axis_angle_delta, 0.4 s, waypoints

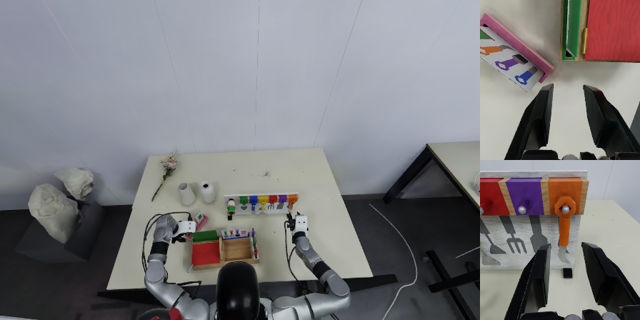R 386 -256 159, 98 -1 -20, -1 -100 -1, 29. L 319 249 115, 3 -23 -97, -100 -7 -1, 30. Camera -54 -19 1076, 65 0 -76, -4 -100 -3

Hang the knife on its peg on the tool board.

done
